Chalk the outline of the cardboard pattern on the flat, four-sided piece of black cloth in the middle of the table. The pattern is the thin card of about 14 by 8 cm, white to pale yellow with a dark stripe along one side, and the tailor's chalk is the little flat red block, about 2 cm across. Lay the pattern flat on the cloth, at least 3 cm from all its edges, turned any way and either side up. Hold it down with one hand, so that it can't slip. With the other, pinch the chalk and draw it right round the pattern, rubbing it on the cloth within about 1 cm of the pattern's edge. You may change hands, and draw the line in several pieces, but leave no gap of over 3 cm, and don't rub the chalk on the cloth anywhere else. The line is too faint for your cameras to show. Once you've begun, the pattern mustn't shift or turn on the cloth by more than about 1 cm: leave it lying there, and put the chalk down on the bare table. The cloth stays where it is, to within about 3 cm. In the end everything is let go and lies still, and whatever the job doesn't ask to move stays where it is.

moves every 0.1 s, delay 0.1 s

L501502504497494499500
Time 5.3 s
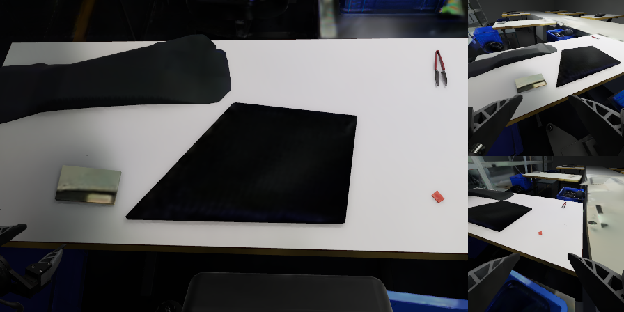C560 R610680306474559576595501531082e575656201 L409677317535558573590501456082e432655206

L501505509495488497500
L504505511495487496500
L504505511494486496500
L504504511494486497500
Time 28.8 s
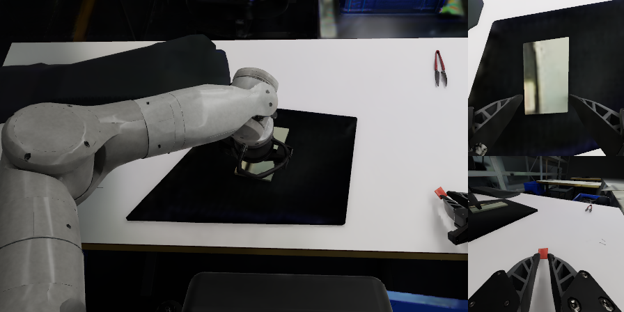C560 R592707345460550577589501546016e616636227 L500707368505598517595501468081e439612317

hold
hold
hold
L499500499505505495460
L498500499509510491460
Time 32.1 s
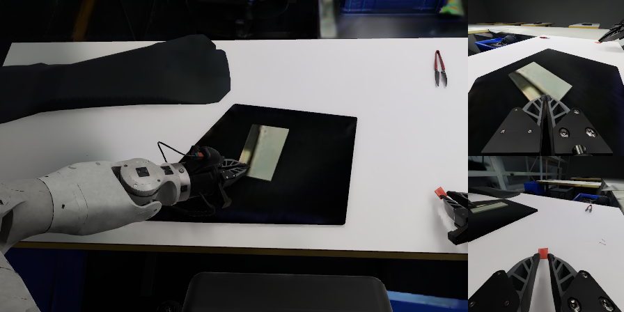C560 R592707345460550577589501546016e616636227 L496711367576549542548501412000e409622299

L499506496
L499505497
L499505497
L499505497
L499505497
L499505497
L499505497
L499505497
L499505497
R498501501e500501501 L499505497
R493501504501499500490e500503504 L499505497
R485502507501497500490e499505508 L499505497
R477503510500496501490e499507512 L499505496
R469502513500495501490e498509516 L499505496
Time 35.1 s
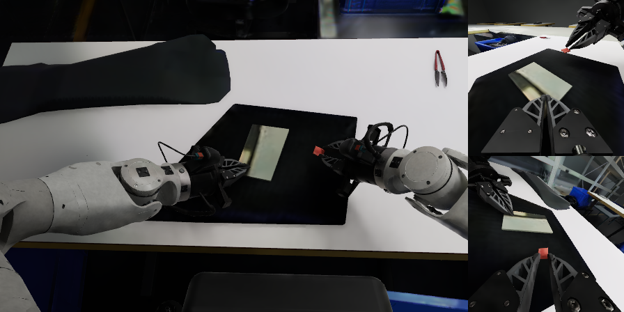C560 R535702370442559556546467583016e613631274 L496711367576549542548501412000e409622299

R500497507503496492490e499487513 L499505496
R501498505502497494490e499491509 L499505496
R501499503502498497490e499494505 L499505496
Re500498503 L499505496
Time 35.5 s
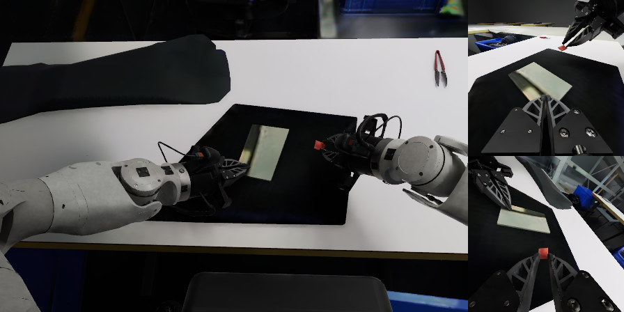C560 R535701372444562556539460583016e613627278 L496711367576549542548501412000e409622299

L499505496
L499505496
L499505496
L499505496
L499505496
L499505496
L499505496
L499505496
L499505496
L499505496
L499505496
L499505496
L499505496
R494501502498501499490e496500506 L499505496
R478505505494501498490e487498520 L499505496
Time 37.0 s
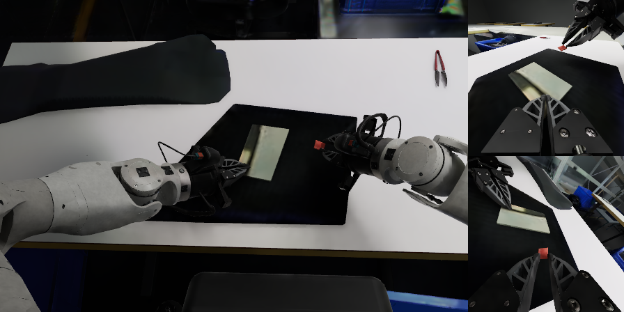C560 R535701372445563555539461583016e610626282 L496711367576549542548501412000e409622299

R458507507490501496490e473494538 L499505496
R448508506488500491490e461486549 L499505496
R451505505489499485490e452476553 L499505496
R464501504491499479490e448466549 L499505496
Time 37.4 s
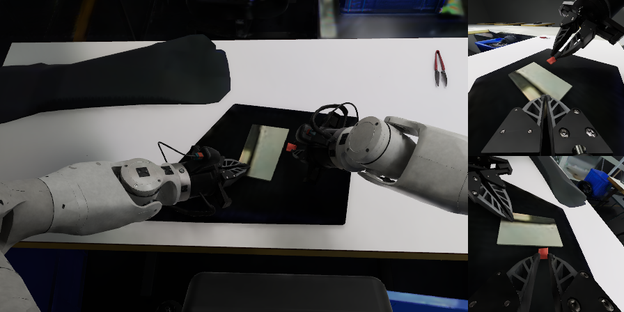C560 R516705374454578544536471589016e598621297 L496711367576549542548501412000e409622299

R481496505494500476490e449462540 L499505496
R494491507497500478490e458465527 L499505496
R502492507500500486490e474476515 L499505496
R503496504501500494490e490489505 L499505496
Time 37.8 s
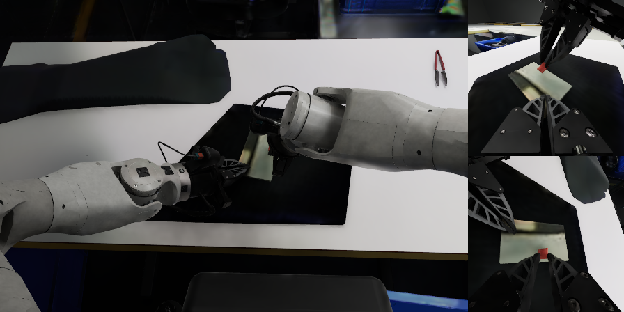C560 R511703375478589539528468591016e582610310 L496711367576549542548501412000e409622299

R504500500 L499505496
L499505496
L499505496
L499505496
L499505496
L499505496
L499505496
L499505496
L499505496
L499505496
L499505496
L499505496
L499505496
R494501500 L499505496
R488501500 L499505496
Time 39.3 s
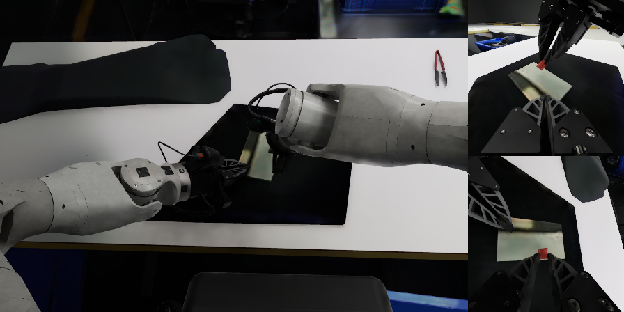C560 R511703376480590539527467590016e579609311 L496711367576549542548501412000e409622299

R483501499 L499505496
R483501499 L499505496
R484502499 L499505496
R489501499 L499505496
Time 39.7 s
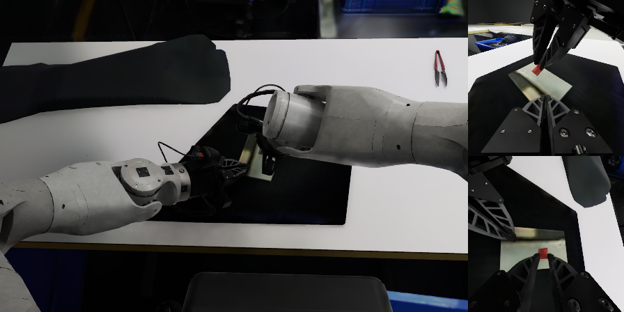C560 R505704375480590539527467590016e576609312 L496711367576549542548501412000e409622299

R490501500e490496503 L499505496
R488501500501501500490e488495504 L499505496
R488500501 L499505496
R490501500 L499505496
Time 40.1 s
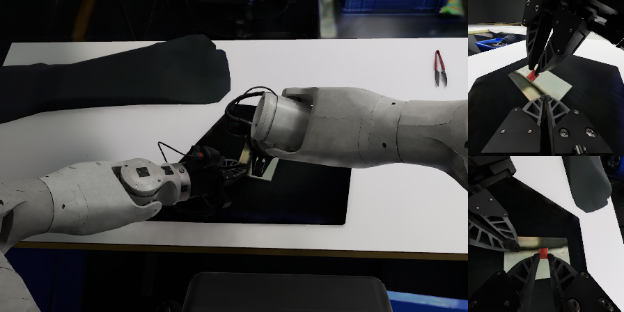C560 R501704375480590540528466590016e572609313 L496711367576549542548501412000e409622299

R491501500 L499505496
R491501499 L499505496
R491500500 L499505496
R492501500 L499505496
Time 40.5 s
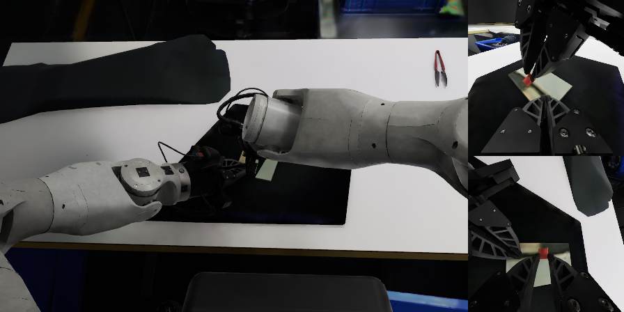C560 R498704375480590540528466590016e569609313 L496711367576549542548501412000e409622299

R492501499e491495502 L499505496
R495500499e493493502 L499505496
R497501502 L499505496
R497503502 L499505496
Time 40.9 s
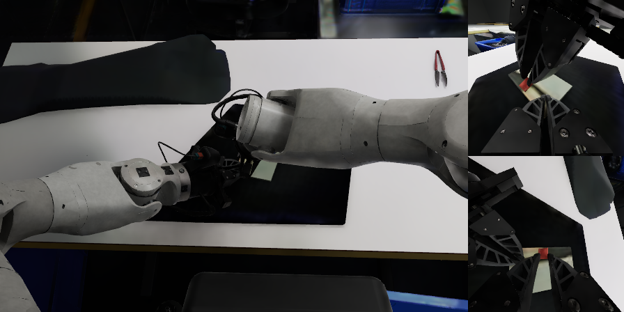C560 R497705375480590540528466590015e567609314 L496711367576549542548501412000e409622299

R496504500 L499505496
R497504500 L499505496
R497504500 L499505496
R497504500 L499505496
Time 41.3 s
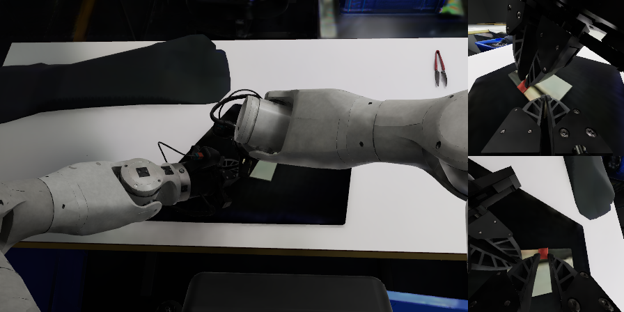C560 R496706375480590540528466590015e565609314 L496711367576549542548501412000e409622299

R497503500e494497501 L499505496
R498503500e494496501 L499505496
R499502502 L499505496
R500503501 L499505496
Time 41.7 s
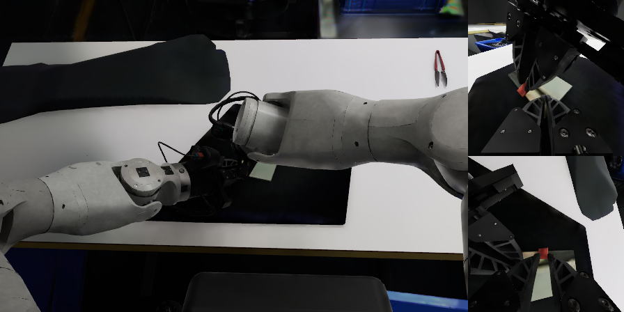C560 R495707375480590540528466590015e564609314 L496711367576549542548501412000e409622299

R499504500 L499505496
R499505499 L499505496
R499505500 L499505496
R498504500 L499505496
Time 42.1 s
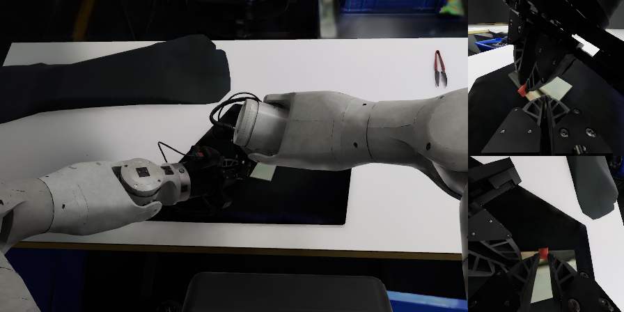C560 R495708376480590540528466590015e563609314 L496711367576549542548501412000e409622299

R499503499 L499505496
R499503498 L499505496
R500503498 L499505496
R500503498 L499505496
R499503498 L499505496
R500502498 L499505496
R500502498 L499505496
R500502498 L499505496
R500502498 L499505496
R500502498 L499505496
R500502498 L499505496
R500502498 L499505496
R500502498 L499505496
R501502502 L499505496
R503502507 L499505496
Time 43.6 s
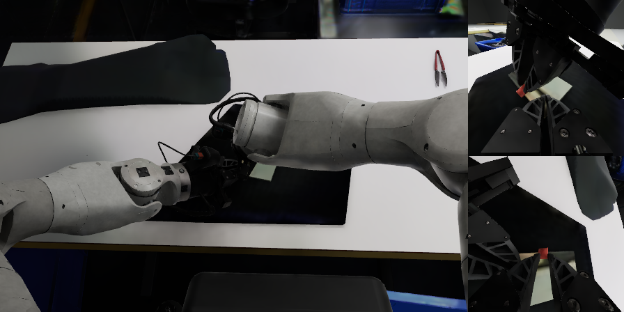C560 R495708376480589540528466590015e563609314 L496711367576549542548501412000e409622299

R505502512 L499505496
R507502515 L499505496
R507501516 L499505496
R508501516 L499505496
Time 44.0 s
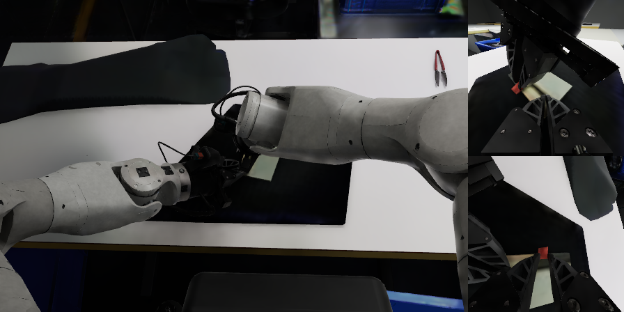C560 R496709381479590539528467590015e561610314 L496711367576549542548501412000e409622299

R506501510 L499505496
R506501510 L499505496
R505501512 L499505496
R507500515 L499505496
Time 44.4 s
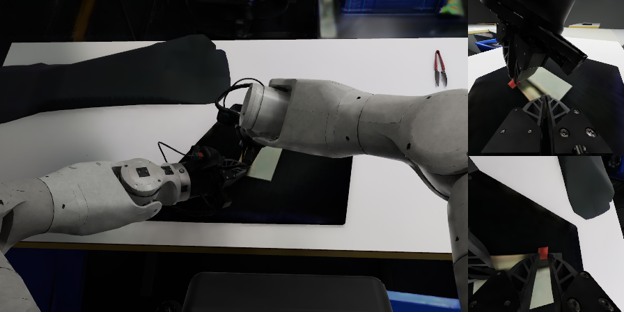C560 R497709385479590539528467590015e559610315 L496711367576549542548501412000e409622299

R508500515 L499505496
R506501510 L499505496
R505501510 L499505496
R505500512 L499505496
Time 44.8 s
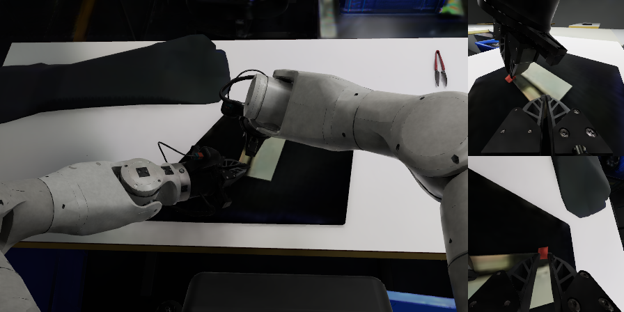C560 R499709390479590540528467590015e557611314 L496711367576549542548501412000e409622299

R506500515 L499505496
R507500516 L499505496
R505500510 L499505496
R510500503 L499505496
